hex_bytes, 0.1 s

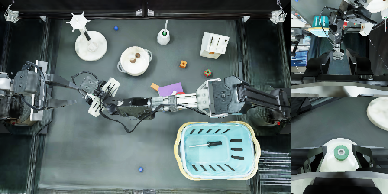R -206 807 195, -63 64 44, 56 -1 83, 47. L -199 560 126, 89 45 -1, 0 0 100, 31. Camera 850, 0 98 21, 100 0 0

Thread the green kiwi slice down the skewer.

7E57FD8198008008003658008008008008008007EA
